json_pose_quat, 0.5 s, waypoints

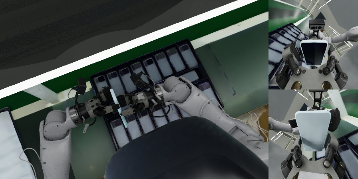R 332 22 217, 6 100 5, 72 -1 -70, 82. L 366 22 250, 3 -100 4, -71 0 71, 100. Camera 191 18 1015, 23 -9 -97, -39 -92 0
{"right": {"position": [0.332, 0.022, 0.217], "rotation": [0.659, -0.643, -0.248, -0.301], "gripper": 0.082}, "left": {"position": [0.366, 0.022, 0.250], "rotation": [0.661, 0.646, -0.254, 0.285], "gripper": 0.100}}

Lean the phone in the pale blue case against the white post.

{"right": {"position": [0.331, 0.023, 0.217], "rotation": [0.660, -0.643, -0.247, -0.301], "gripper": 0.066}, "left": {"position": [0.365, 0.023, 0.251], "rotation": [0.661, 0.645, -0.252, 0.288], "gripper": 0.062}}
